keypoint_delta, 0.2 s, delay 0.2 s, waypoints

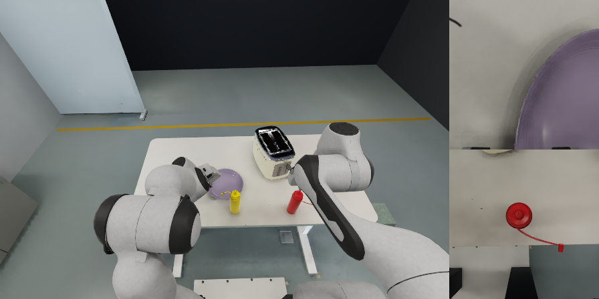R 308 648 411, 3 100 1, 100 -3 0, 78. L -109 910 574, 31 93 18, 82 -36 45, 35. Camera 961, -1 74 68, 100 2 0

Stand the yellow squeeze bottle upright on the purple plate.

L565372454486519462453504486
